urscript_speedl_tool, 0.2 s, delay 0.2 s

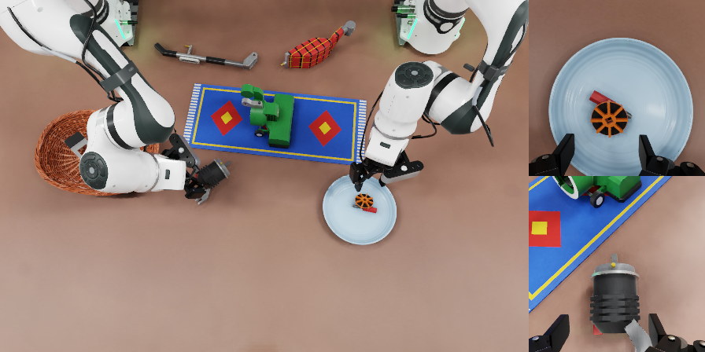R -192 961 348, 40 87 30, 58 1 -82, 80. L 260 953 311, -4 95 -32, -96 -12 -24, 65. Camera 1039, -2 94 33, 100 2 0

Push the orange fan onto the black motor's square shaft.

speedl(in_tool([-0.003, 0.002, 0.074, -0.01, -0.01, -0.02]), a=5) # right
rq_move(26) # right
speedl(in_tool([0.000, 0.000, 0.039, -0.01, 0.06, 0.70]), a=5) # left
rq_move(66) # left
